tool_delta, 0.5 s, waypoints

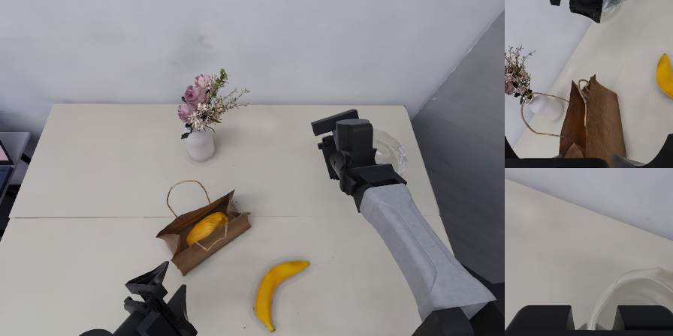R 219 624 342, 8 69 72, 94 -29 18, 8. L -150 558 63, 49 41 77, 48 61 -63, 56. Camera 751, 0 88 47, 100 0 0

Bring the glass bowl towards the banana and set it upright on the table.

R354441379501500500492 L500500500500500500499
